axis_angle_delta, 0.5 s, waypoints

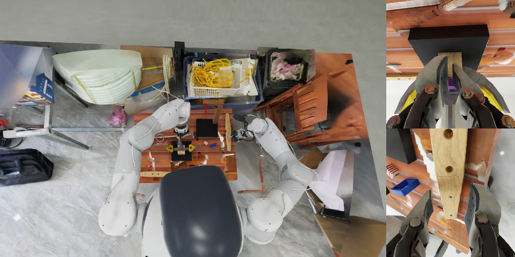R 432 -226 38, -1 52 -86, 3 -85 -52, 38. L 413 79 86, -32 -1 -95, 3 -100 0, 3. Camera 73 3 1325, 30 1 -95, 4 -100 0

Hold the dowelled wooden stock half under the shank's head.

right position: -0.1 1.0 -1.7; rotation: 0.17 0.98 0.11 0.1; gripper: 3.8
left position: 0.0 0.0 0.0; gripper: 0.3
